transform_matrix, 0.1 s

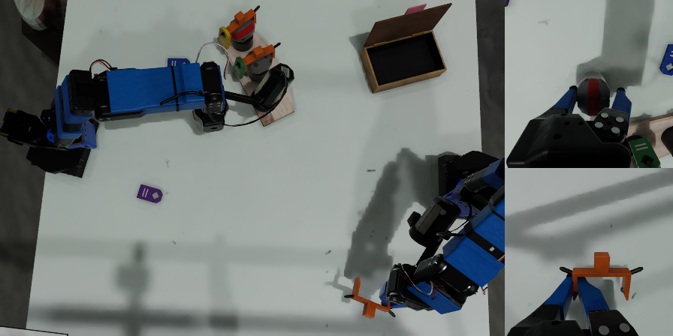R -180 -200 77, -32 19 -93, 25 96 11, 4. L 71 96 49, -4 12 -99, 95 30 0, 47. Camera -118 1 722, 16 2 -99, 12 -99 0
right matrix: -0.913 0.248 -0.324 -0.180 0.195 0.963 0.188 -0.200 0.359 0.108 -0.927 0.077; gripper: 0.004
left matrix: -0.302 0.953 -0.036 0.071 0.945 0.304 0.122 0.096 0.127 0.003 -0.992 0.049; gripper: 0.047

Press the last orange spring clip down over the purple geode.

right gripper: 0.000
left matrix: -0.304 0.952 -0.010 0.071 0.952 0.305 0.031 0.096 0.032 0.000 -0.999 0.080; gripper: 0.048
